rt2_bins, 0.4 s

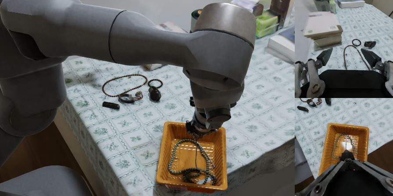R 409 -219 127, 18 38 -91, 92 -39 2, 1. L 422 335 123, 79 -21 -57, -26 -97 0, 88. Camera -126 -854 957, 38 67 -63, 87 -49 0

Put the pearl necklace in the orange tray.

0 96 129 83 128 128 128 255 128 128 128 128 128 128 0
